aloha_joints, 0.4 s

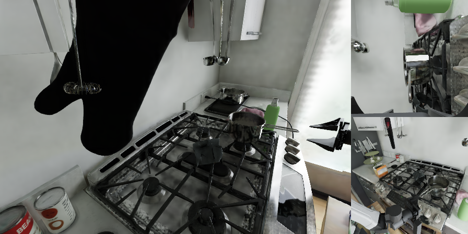R joints -47 90 31 51 -31 86, 357 -201 161, 96 -27 -12, -11 4 -99, 56. Camera 504 547 508, 51 -74 -43, -83 -56 -2
[-0.825, 1.567, 0.537, 0.889, -0.549, 1.502, 0.76]

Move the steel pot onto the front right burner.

[-0.827, 1.558, 0.535, 0.869, -0.547, 1.492, 0.76]
